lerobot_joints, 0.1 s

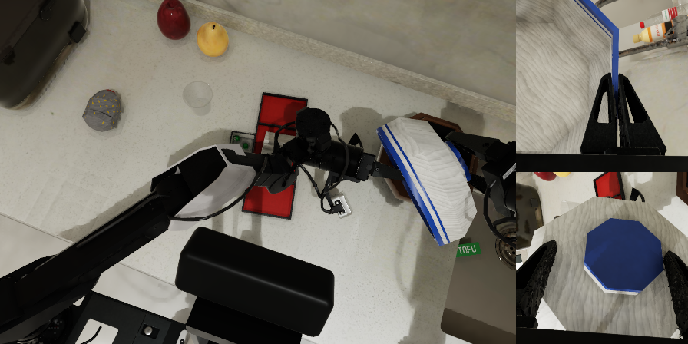R joints 3 87 -81 29 35 37, 397 -222 295, 46 60 -66, -18 -66 -73, 85. L joints -42 157 -119 -54 -52 121, 400 -193 171, -3 -98 19, 40 -18 -90, 4. Camera 156 0 781, 27 8 -96, 32 -95 1
{"right_j1.pos": 2.8, "right_j2.pos": 87.4, "right_j3.pos": -81.4, "right_j4.pos": 29.1, "right_j5.pos": 34.7, "right_j6.pos": 36.6, "right_grip.pos": 84, "left_j1.pos": -41.7, "left_j2.pos": 157.4, "left_j3.pos": -119.0, "left_j4.pos": -53.7, "left_j5.pos": -51.5, "left_j6.pos": 120.7, "left_grip.pos": 4}

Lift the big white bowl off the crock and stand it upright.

{"right_j1.pos": 1.3, "right_j2.pos": 87.7, "right_j3.pos": -84.0, "right_j4.pos": 32.5, "right_j5.pos": 35.7, "right_j6.pos": 35.6, "right_grip.pos": 85, "left_j1.pos": -41.6, "left_j2.pos": 157.8, "left_j3.pos": -119.8, "left_j4.pos": -54.1, "left_j5.pos": -51.7, "left_j6.pos": 120.5, "left_grip.pos": 0}
